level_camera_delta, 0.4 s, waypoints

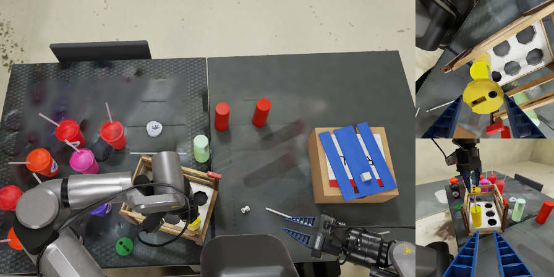R 214 993 158, -88 34 34, 36 0 93, 23. L -72 1048 217, 6 100 -3, -68 6 73, 60. Camera 1308, -1 92 38, 100 1 0

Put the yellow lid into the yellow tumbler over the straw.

R500500500500500500501 L500506499501499499459
